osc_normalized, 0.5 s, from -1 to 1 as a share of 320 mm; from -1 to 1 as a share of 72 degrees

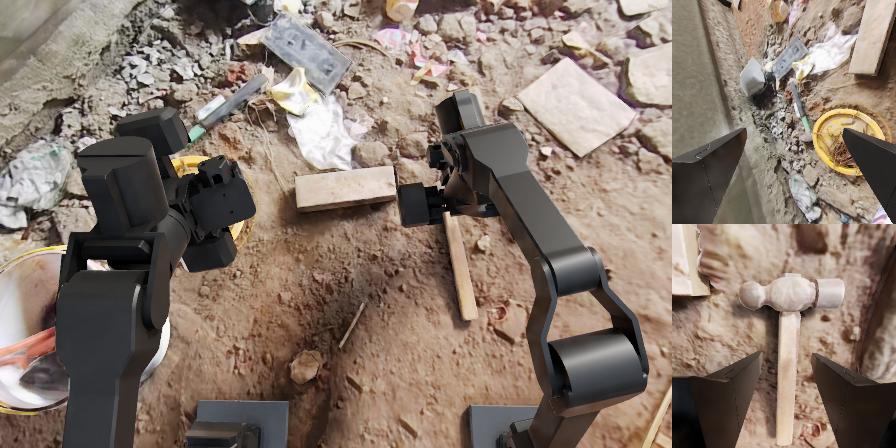R 363 -122 54, 1 2 -100, 14 -99 -2, 44. L 350 213 294, 76 2 -65, -64 -19 -75, 86. Camera 126 4 836, 27 8 -96, 2 -100 -7

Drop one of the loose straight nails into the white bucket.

[0.050, -0.102, 0.329, 0.045, -0.289, -0.049, -0.01, 0.000, 0.001, -0.001, 0.000, 0.000, 0.000, -1.00]
